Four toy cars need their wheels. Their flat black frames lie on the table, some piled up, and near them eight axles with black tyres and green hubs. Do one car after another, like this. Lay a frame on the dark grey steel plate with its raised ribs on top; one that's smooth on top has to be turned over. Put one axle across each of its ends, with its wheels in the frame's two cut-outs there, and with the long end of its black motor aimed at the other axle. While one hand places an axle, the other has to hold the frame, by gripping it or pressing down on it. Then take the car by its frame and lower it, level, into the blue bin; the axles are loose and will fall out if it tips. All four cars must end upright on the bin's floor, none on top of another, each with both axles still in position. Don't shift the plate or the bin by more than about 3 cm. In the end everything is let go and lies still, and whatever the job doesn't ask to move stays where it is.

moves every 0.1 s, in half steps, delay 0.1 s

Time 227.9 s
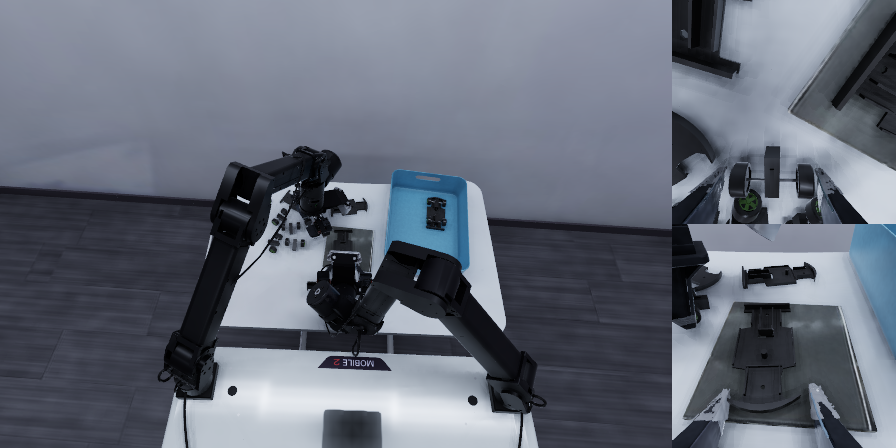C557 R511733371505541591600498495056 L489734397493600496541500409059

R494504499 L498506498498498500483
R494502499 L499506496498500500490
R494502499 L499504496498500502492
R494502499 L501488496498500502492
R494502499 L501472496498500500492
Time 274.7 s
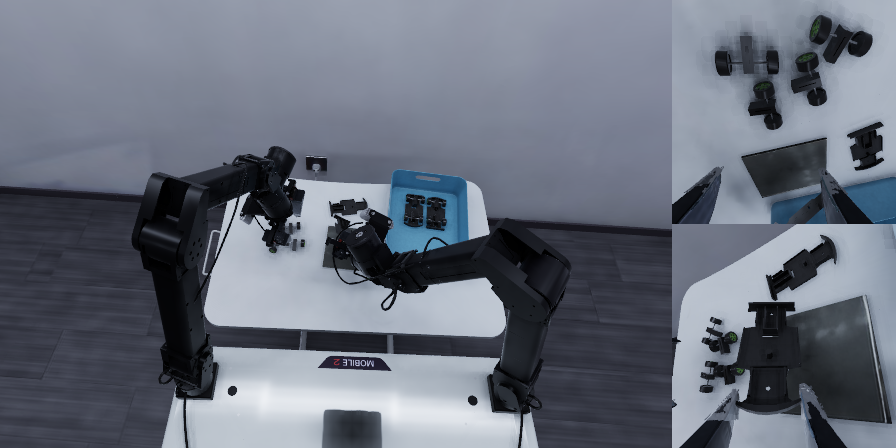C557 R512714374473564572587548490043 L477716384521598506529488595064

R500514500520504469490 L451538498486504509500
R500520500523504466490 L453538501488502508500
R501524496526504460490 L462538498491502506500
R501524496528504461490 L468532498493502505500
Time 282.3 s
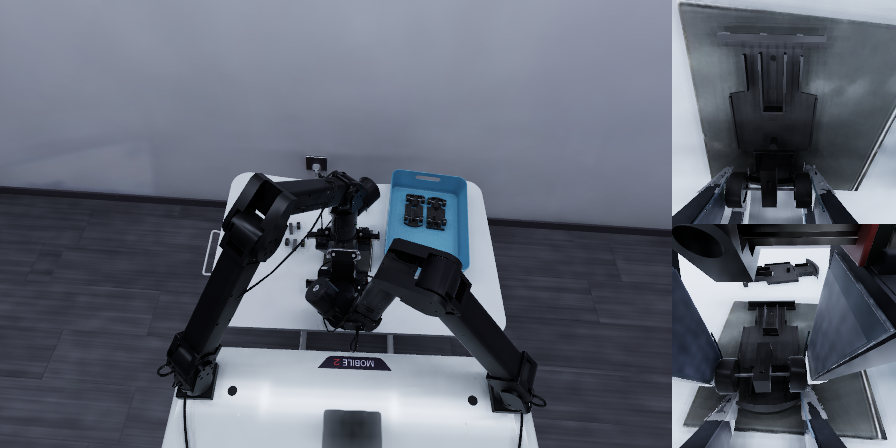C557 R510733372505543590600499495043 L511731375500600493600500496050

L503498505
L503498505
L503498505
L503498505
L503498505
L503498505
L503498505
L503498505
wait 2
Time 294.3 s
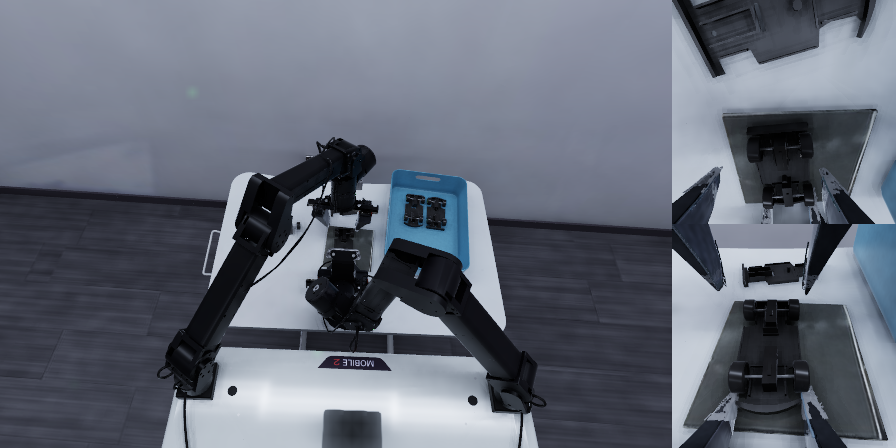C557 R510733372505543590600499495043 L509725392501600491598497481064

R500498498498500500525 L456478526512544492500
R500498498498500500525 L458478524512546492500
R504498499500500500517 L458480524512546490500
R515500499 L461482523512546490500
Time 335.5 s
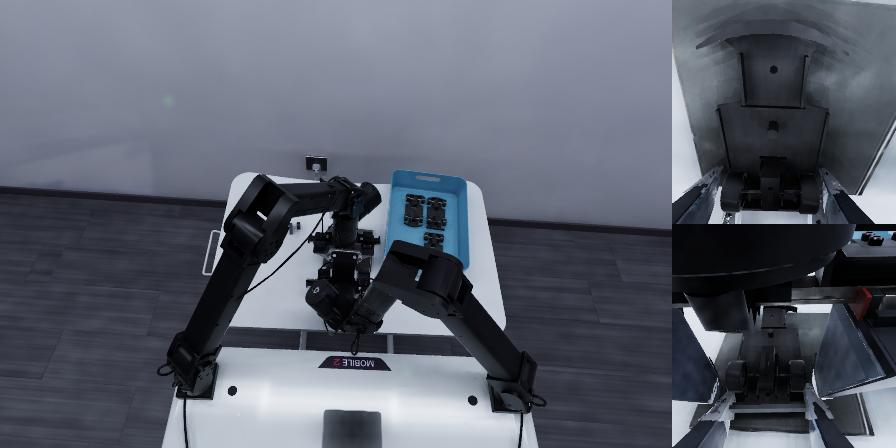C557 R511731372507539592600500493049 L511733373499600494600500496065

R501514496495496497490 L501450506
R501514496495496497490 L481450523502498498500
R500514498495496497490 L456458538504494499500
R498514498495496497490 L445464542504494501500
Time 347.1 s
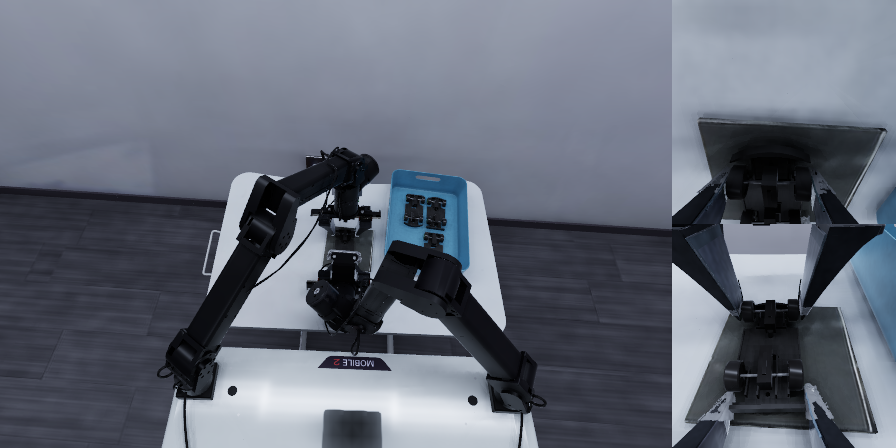C557 R511732371506540591600499494049 L512731390501599490600499494051

L500504500500502502516
L498502500500502502516
L498502500500502502511
hold
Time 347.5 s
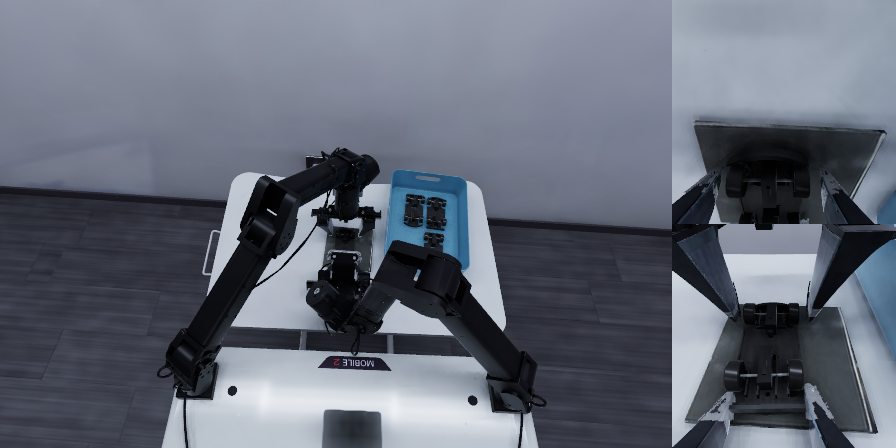C557 R511732371506540591600499494049 L513732390501599490600499493064

L498490500
L498482502
L495468503
L493458503
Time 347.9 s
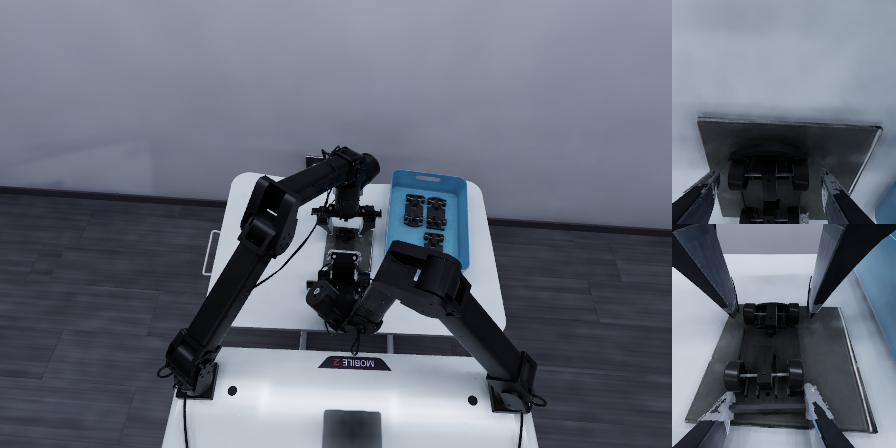C557 R511732371506540591600499494049 L513730390500599489600499493065

L467456503504500501500
L442454507508500500500
L433454511513500498500
R500500500500500500519 L425466517516498499495
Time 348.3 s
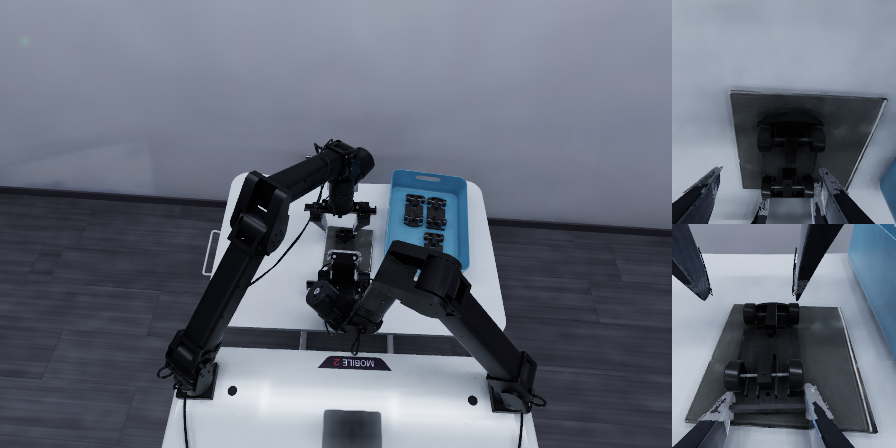C557 R511732371506540591600499494049 L507723389500599490600499493065

R500500500500500500519 L426474512516500499495
R500500500500500500513 L424478511515500499500
L451482510512502500500
L449484510512502500500
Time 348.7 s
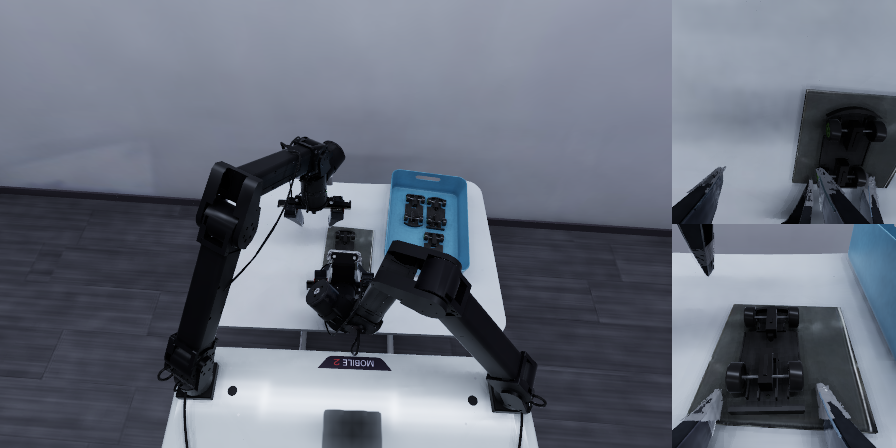C557 R511732371506540591600499494067 L492719390500600497600499495061

L437486508512502500500
L425482507514502501500
L442484513512500500500
R499490496498500500500 L445486509512500500500
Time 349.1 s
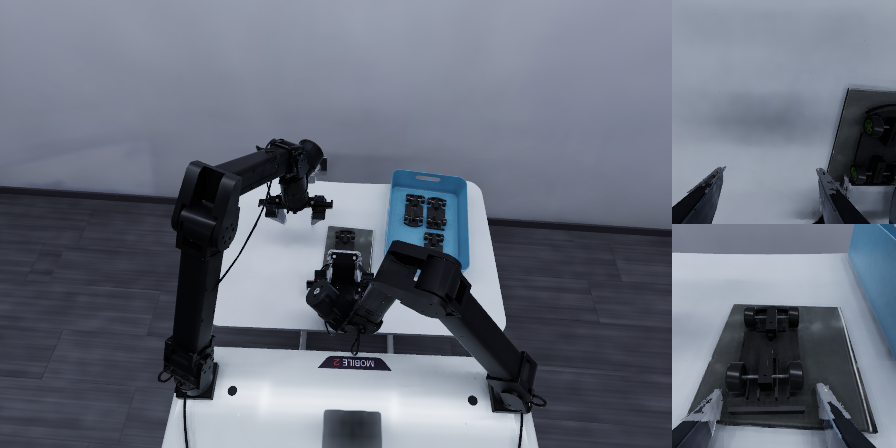C557 R511732371506540591600499494067 L481717390500600502600500495061

R499480494 L437486508513502498500
R497470493496498501500 L427484506514502501500
R498472502481500502500 L424482511514500501500
R500476510467500503500 L427484510514500501500
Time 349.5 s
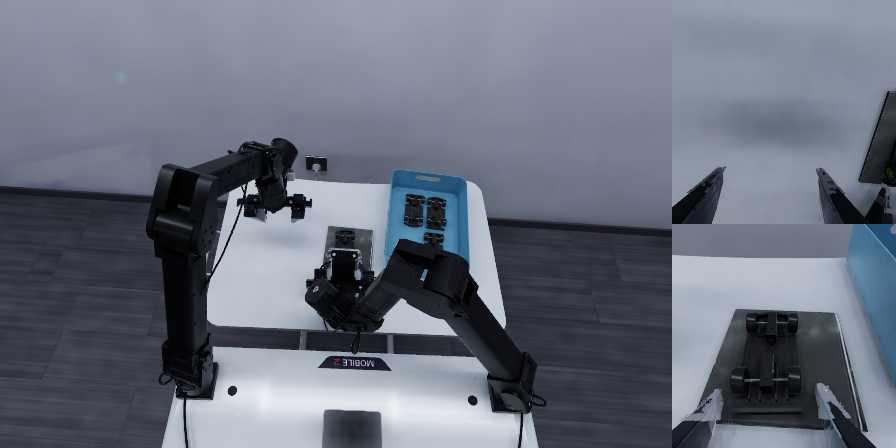C557 R511729371506543590600498494067 L469715390501600508600499496061

R503484515459500502500 L441486508512502500500
R507494518455500501500 L454488507510502500500
R505502515453500501500 L470492506508502500500
R503500515453500503500 L478494506506502499500
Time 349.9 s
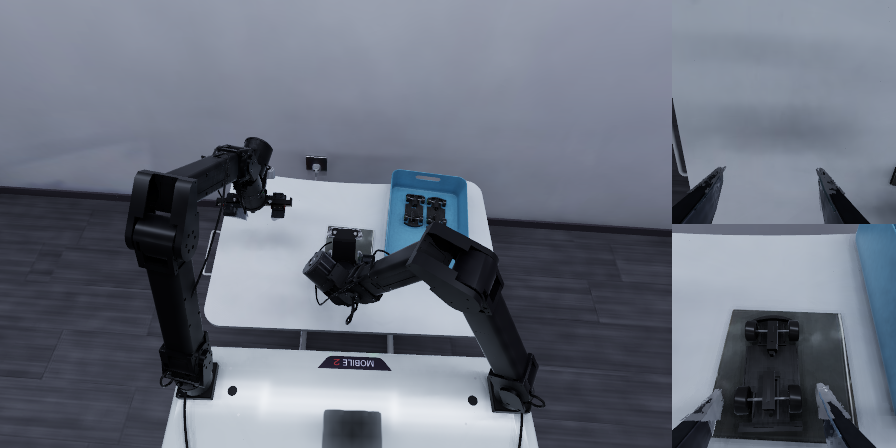C557 R511726375506563577600498494067 L459713391501599514600500497061

R503500513453500503500 L489494506
R505500515453498503500 L495494505
R503500513455498501500 L497494504
R505506507457498500500 L497496504
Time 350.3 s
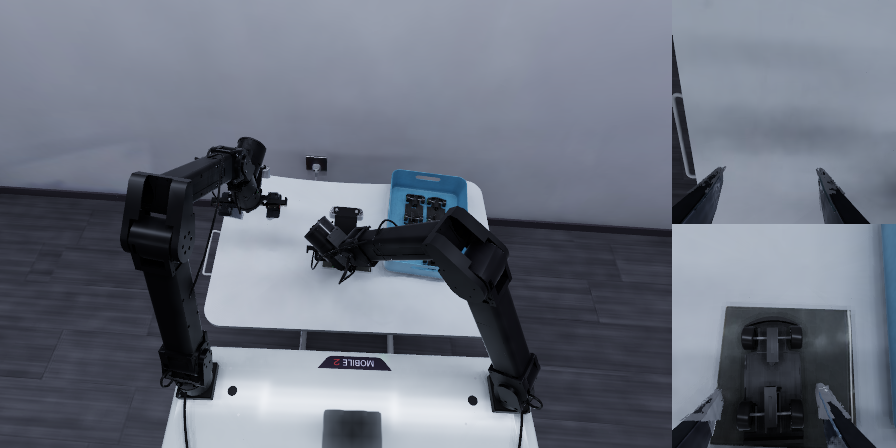C557 R511725380504582557600500493067 L457713391501599515600500496061

R506508499468498498500 L498496502
R506506499472498498500 L500496502
R504504503471498500500 L499494504
R502502500480498500500 L499494504
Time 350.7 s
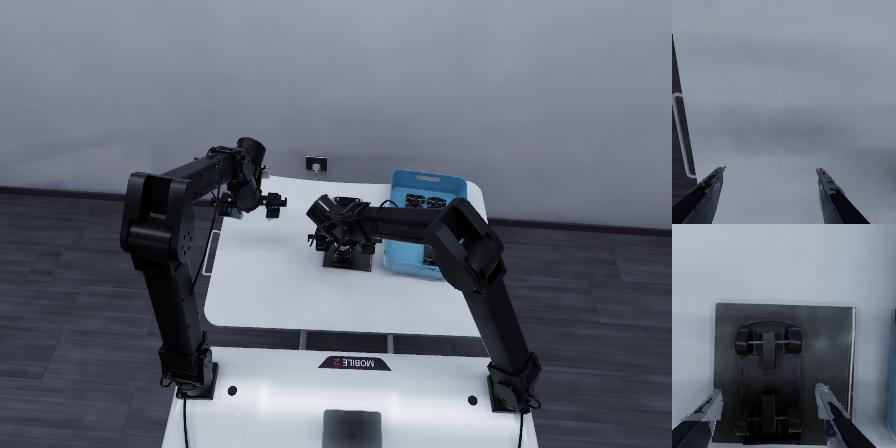C557 R511725382504592539600499493067 L456713391501599515600500496061

R502502498484498501500 L499494504
R500502498484498501500 L499496504
R500502500485498501500 L499494504
R502502498488498500500 L499496504
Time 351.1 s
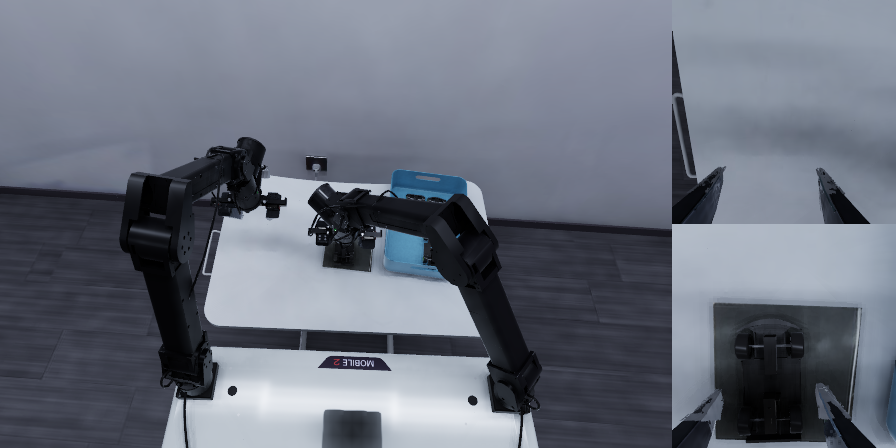C557 R511726383503595530600499493067 L456713391501599515600500496061

R503504496492498498500 L499496504
R499504494 L499498504
R499502494 L500498502
R499500496 L499496504
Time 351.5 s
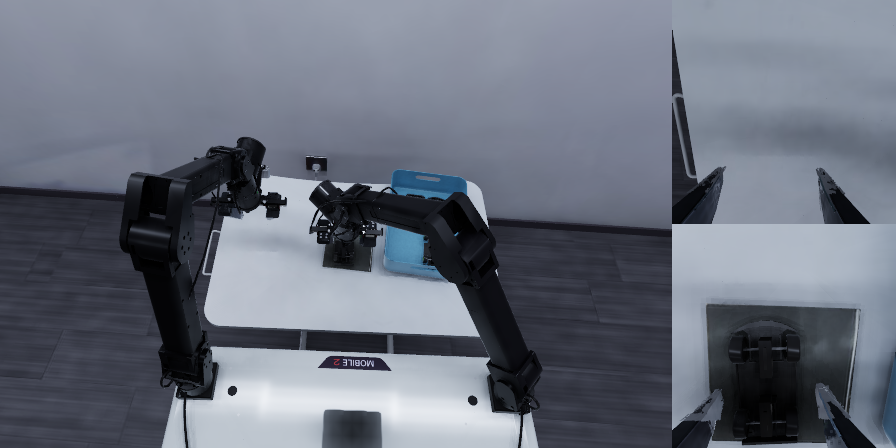C557 R512726384504596527600498493067 L456713391501599515600500496061

R499500496 L500498502
R499500496
R499500496 L499496504
R499500496 L500498502
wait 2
L500498502
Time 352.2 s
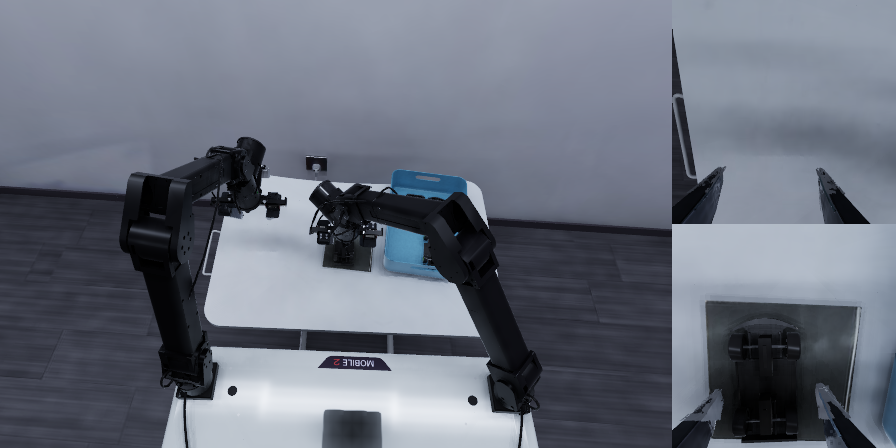C557 R512726383503596526600498494067 L456713391501599516600500496061

L500498502
hold
hold
hold
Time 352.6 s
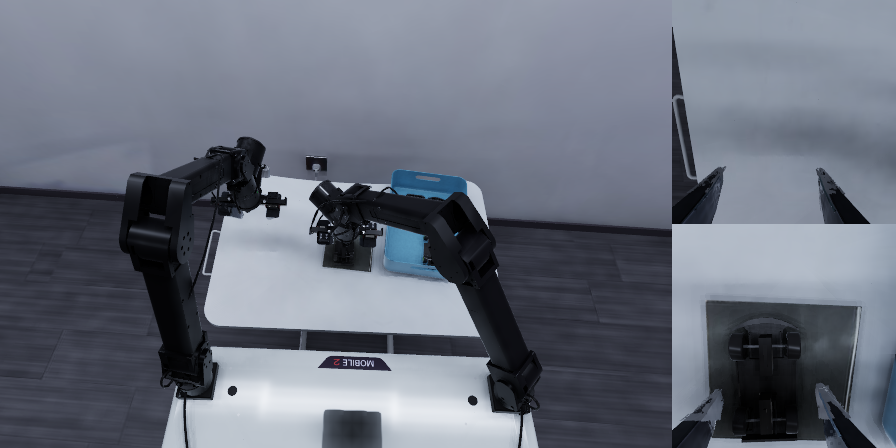C557 R512726383503597526600498494067 L456713391501599516600499496061

R498514500500500500495
R498528502500500500495
R498540502
R498540502
R499530504
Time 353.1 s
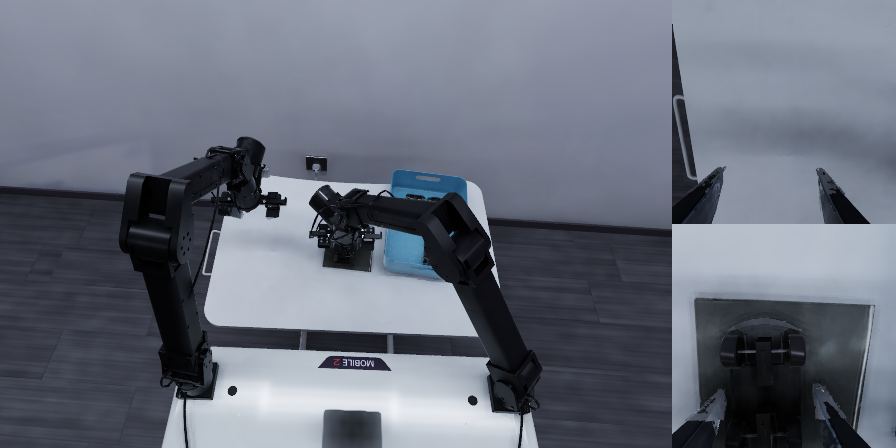C557 R512732383504597525600498494062 L456713391501599516600499496061

R499520504
R499512504
R500510502
R502508500
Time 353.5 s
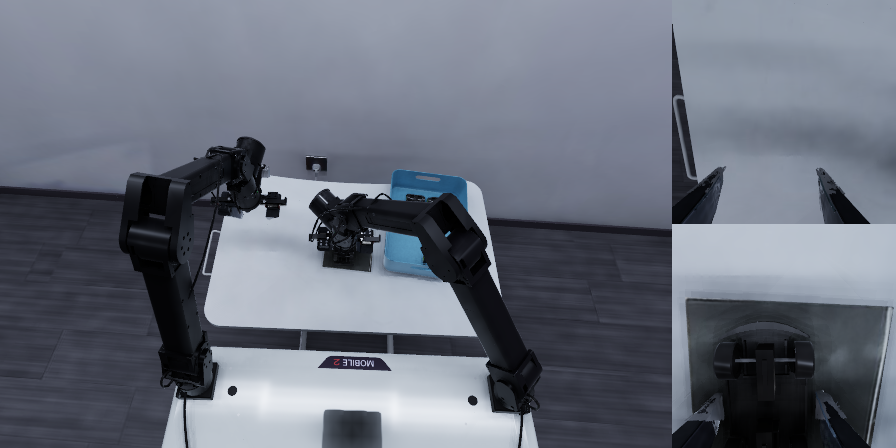C557 R511734383503596526600498494062 L456713392501599516600499496061

R504508501
R504508501498500500473
R502508498498500500473
R502502498498500500485
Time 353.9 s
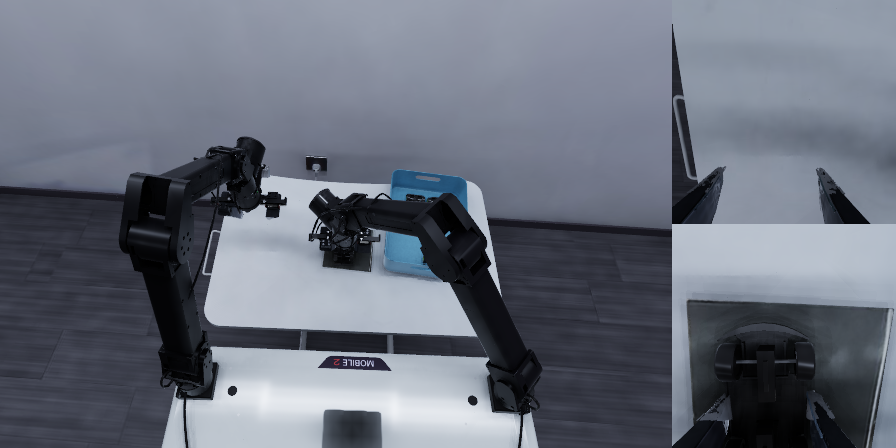C557 R511734383503596526600498494050 L456713392501599516600499496061

R505496497498500500487
R504482499498500500487
R504468501498500500487
R502430509
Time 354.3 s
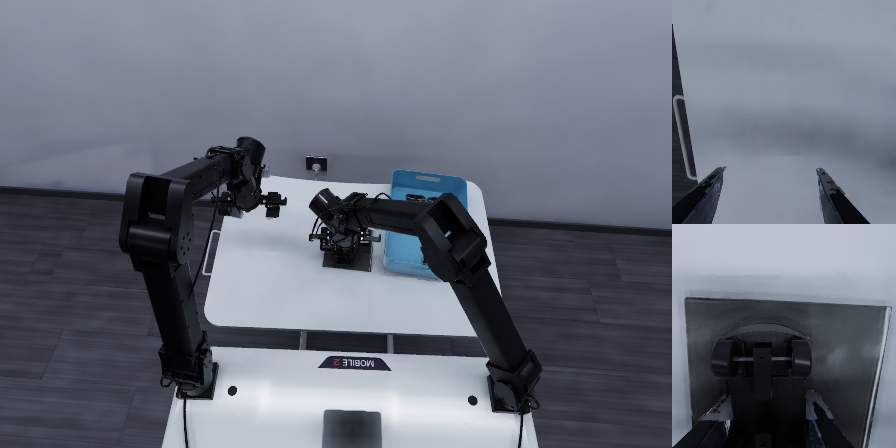C557 R512733383504597524600497495049 L456713392501599516600499496061

R503400515
R532392515504504503490
R562402508
R579440504500506498490
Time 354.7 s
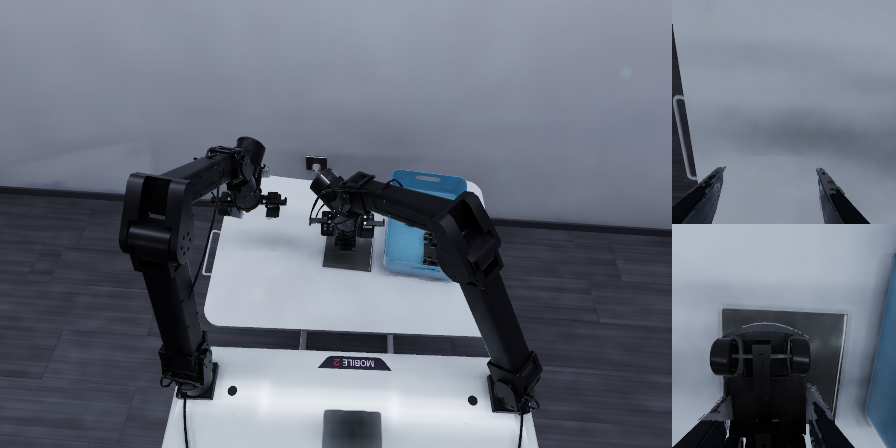C557 R514717385502597526600499494049 L456713392501599516600499496061

R582470500500506498490
R578488495498506500490
R573492501502504502490
R573494504504504503490
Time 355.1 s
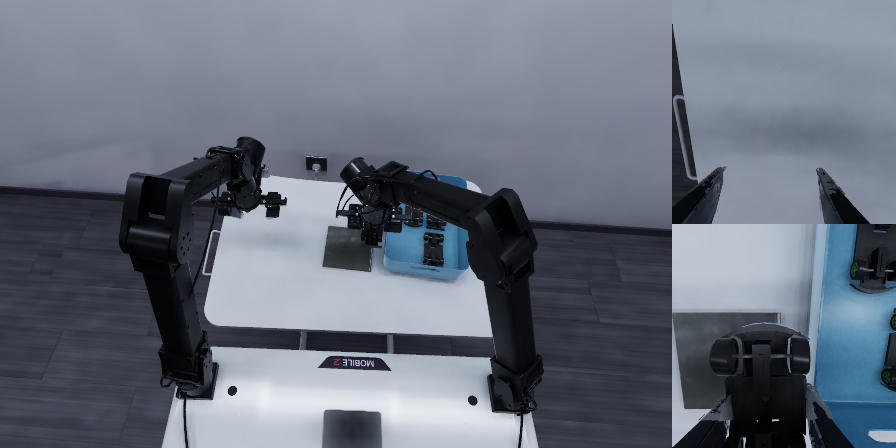C557 R531712384505597524599498490049 L456713392501599516600499496061

R575500503504504501490
R571510502504506501490
R569518502504504503490
R567522503504504503490
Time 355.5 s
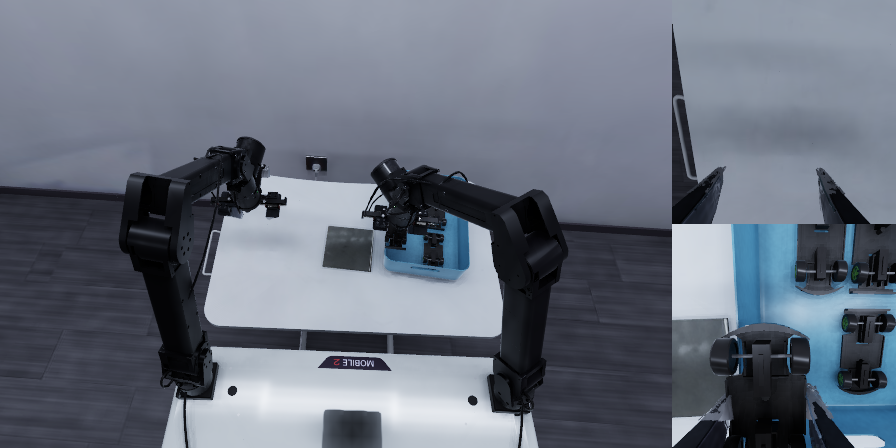C557 R544714383506597523599497487049 L456713392501599516600499496061

R554536505505504503490
R542546506506502501490
R527544508
R513540509
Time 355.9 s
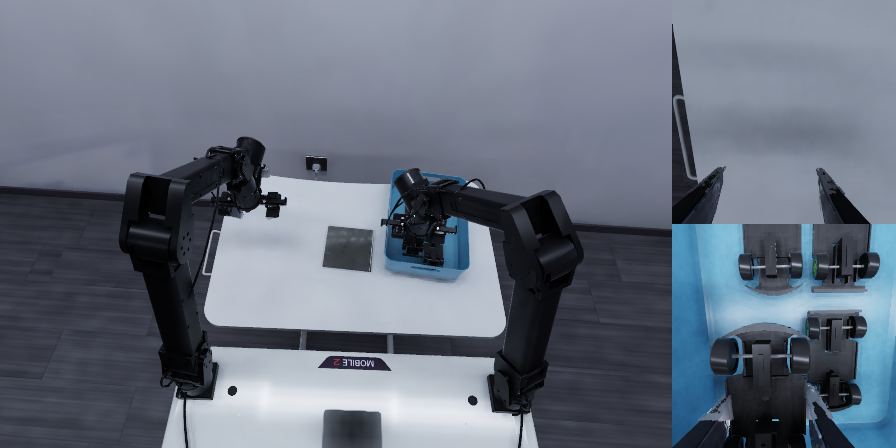C557 R555721383506597524599497484049 L456713392501599516600499496061

R505538507
R501534506
R501524506
R501518504
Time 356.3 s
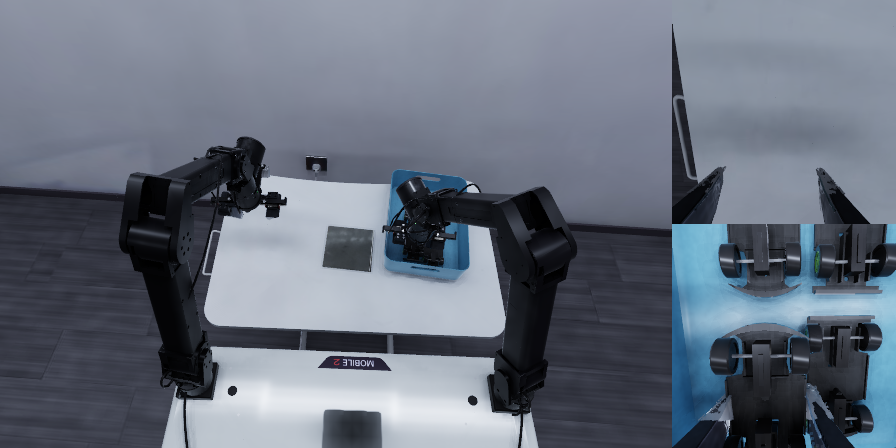C557 R556728383506597525599498485049 L456713392501599516600499496061

R501516504
R502518502
R502516502
R502516502
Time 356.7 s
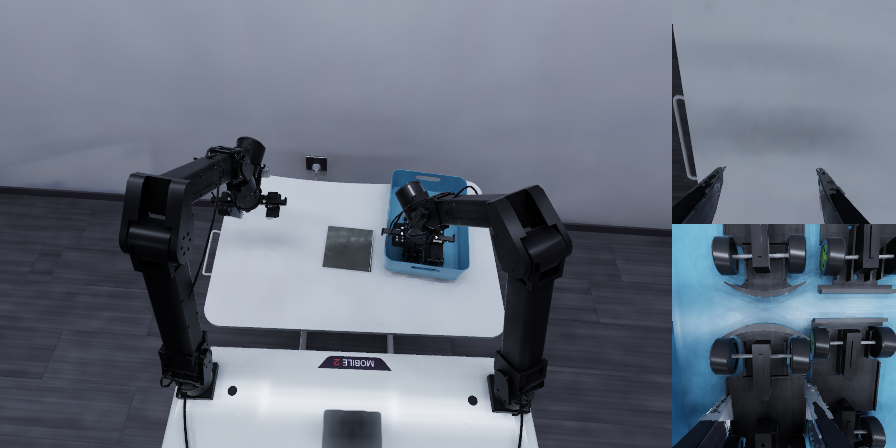C557 R555731383506597525599498485049 L456713392501599516600499496061

R499514504
R500512502
R502506502
R502504502
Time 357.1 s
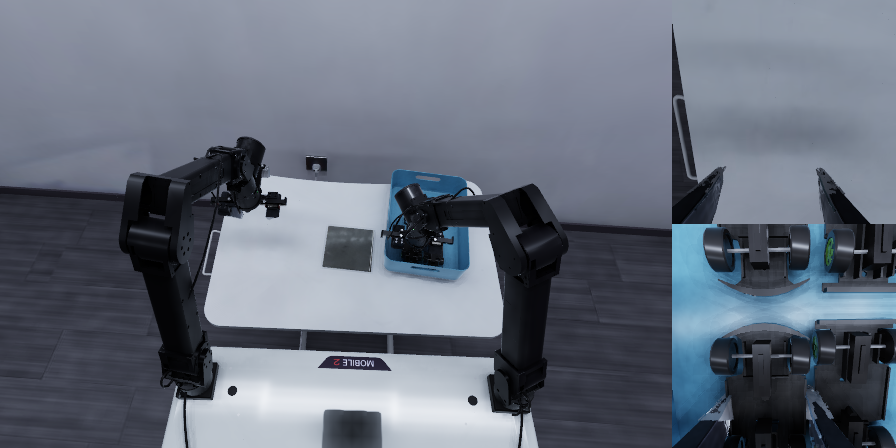C557 R555733383506597525599498485049 L456713392501599516600499496061

hold
hold
hold
hold
hold
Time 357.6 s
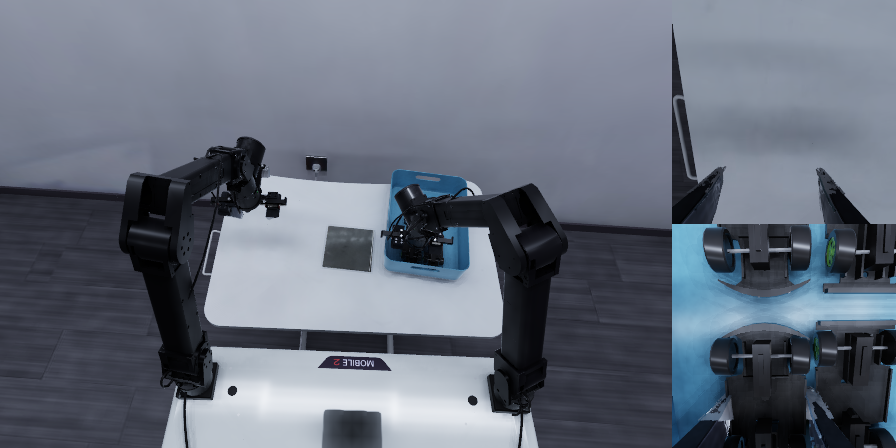C557 R555733383506597525599498485049 L456713392501599516600499496061

hold
R502500500500502500514
R502500500500502500507
hold
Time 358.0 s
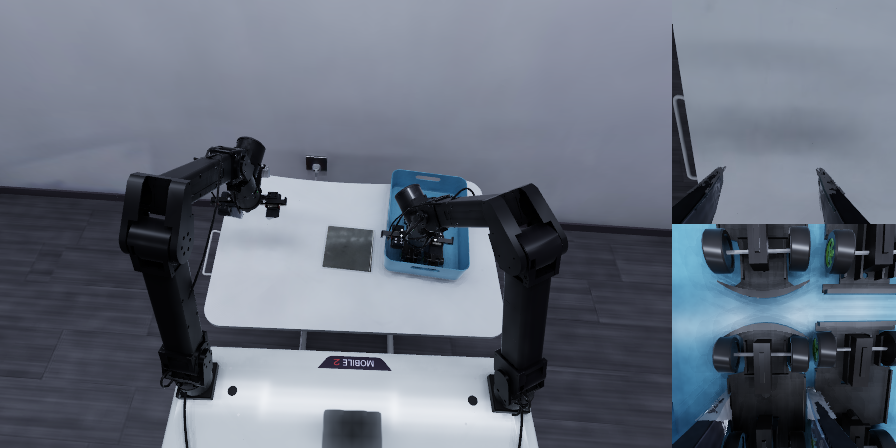C557 R555734383506597526599498485055 L456713392501599516600499496061

hold
R500484500
R500468500
R504426501
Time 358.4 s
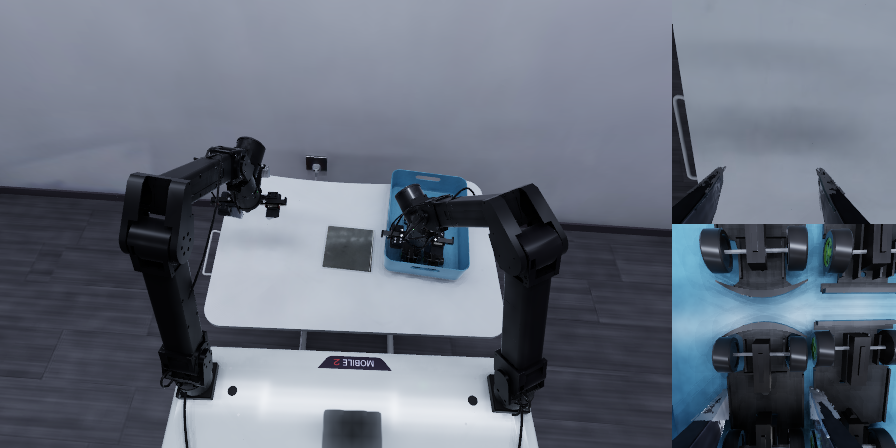C557 R556733383506597525599498484056 L456713392501599516600499496061

R507394506
R513384507
R518390504
R519410498
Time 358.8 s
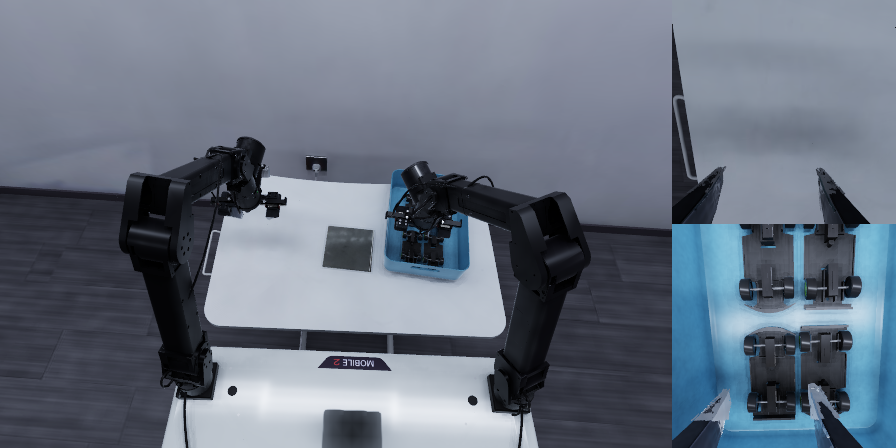C557 R557714386505596527599499483056 L456713392501599516600499496061

R517422497
R513442497
R509454498
R507468497
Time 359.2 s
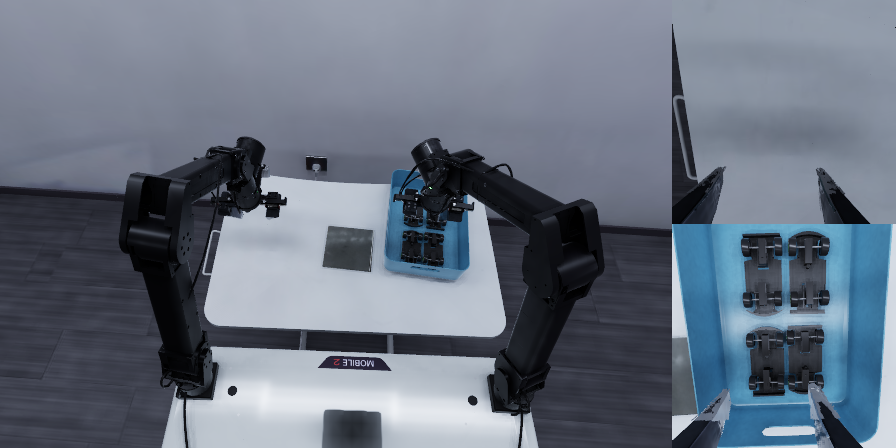C557 R559701387506596526599499483056 L456713392501599516600499496061

R504476499
R502482498
R500488498
R500490498
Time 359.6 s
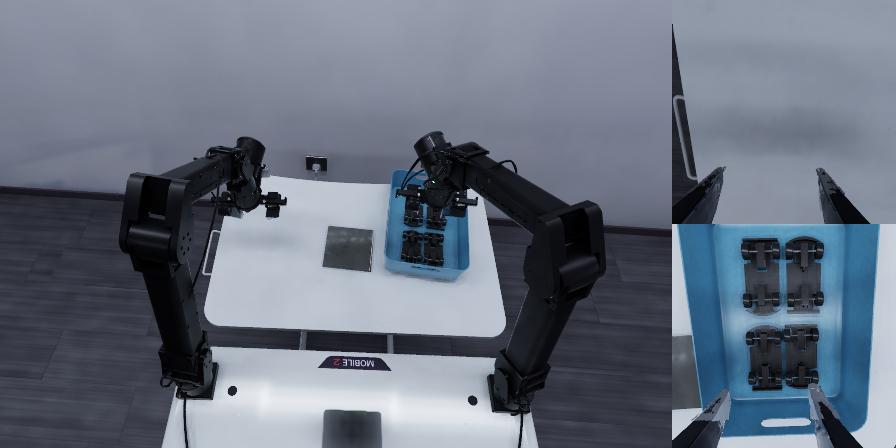C557 R560698387506597525599498483056 L456713392501599516600499496061

R500492500
R500492500
R498492498
R498492498
R500492500
R500492500
R500494498
R500494498
R500494498
R498494498
R498494498
R500494498
R500494498
R500494498
R500494498
R500494498
R500496498
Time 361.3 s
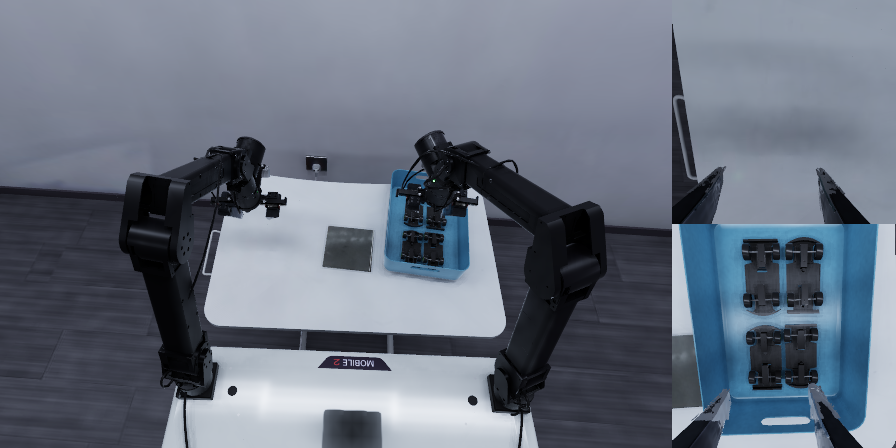C557 R560697387506597525599498484056 L456713392501599516600499496061

hold
hold
hold
hold
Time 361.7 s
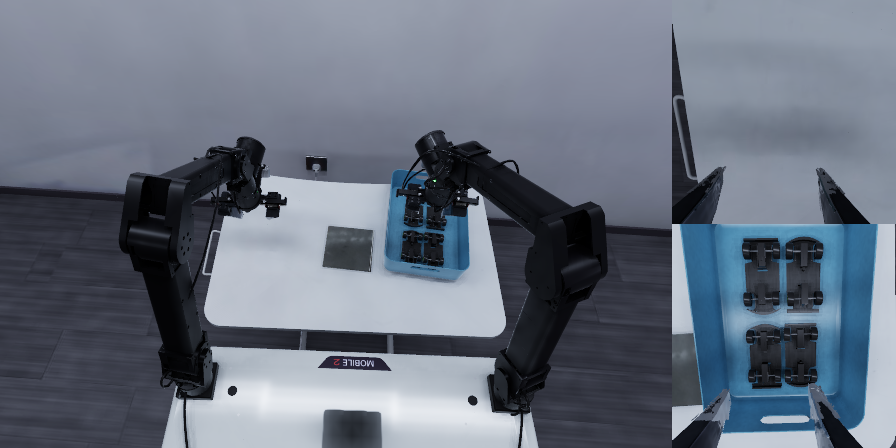C557 R560697386506597525599498484056 L456713392501599516600499496061

hold
hold
hold
hold
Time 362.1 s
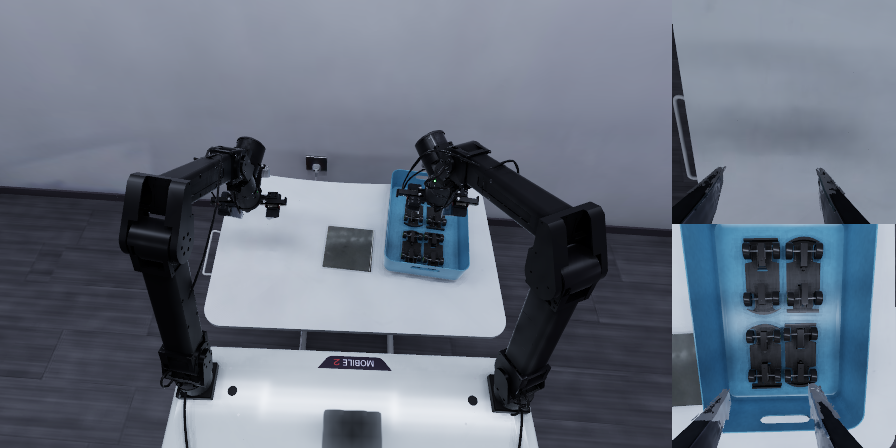C557 R560697386506597525599498484056 L456713392501599516600499496061

hold
hold
hold
hold
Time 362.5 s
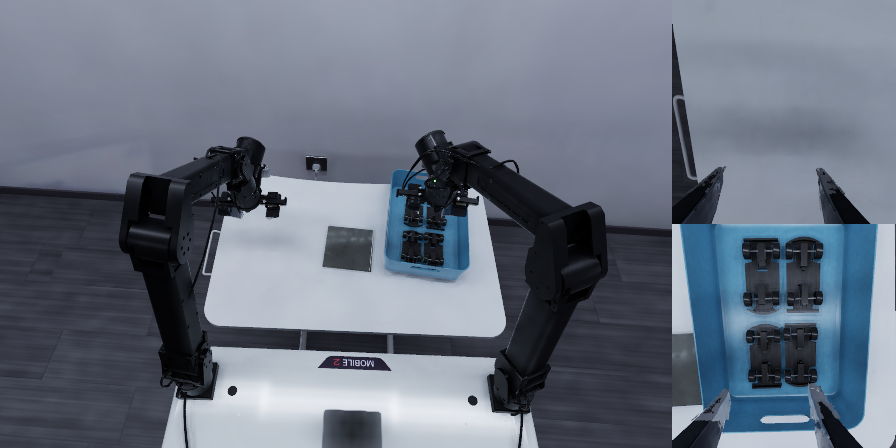C557 R560697386506597525599498484056 L456713392501599516600499496061

hold
hold
hold
hold
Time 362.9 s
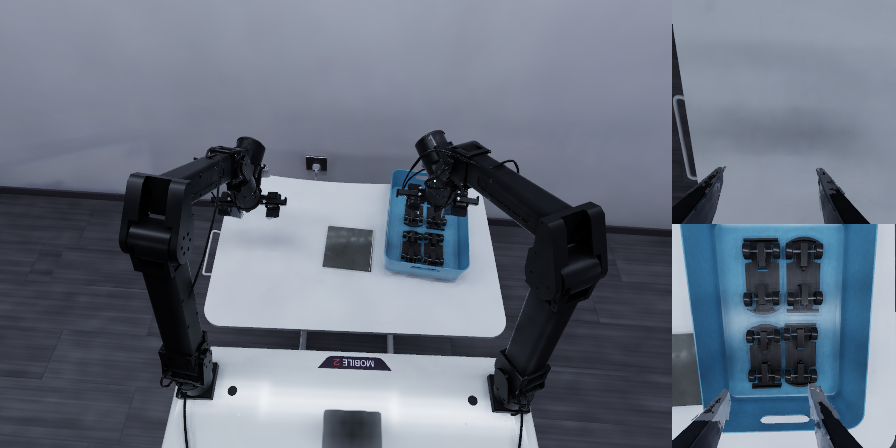C557 R560697386506597525599498484056 L456713392501599516600499496061

done
